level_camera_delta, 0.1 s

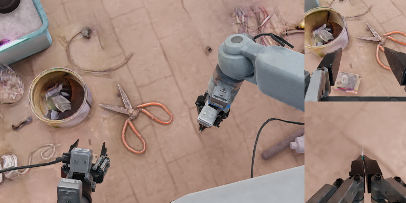R 140 1197 181, -20 88 -43, -90 0 43, 3. L -146 1007 115, 5 69 72, 100 2 -9, 60. Camera 1209, 0 98 21, 100 0 0

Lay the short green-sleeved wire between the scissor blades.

R500492500500500500497 L500500500500500500501
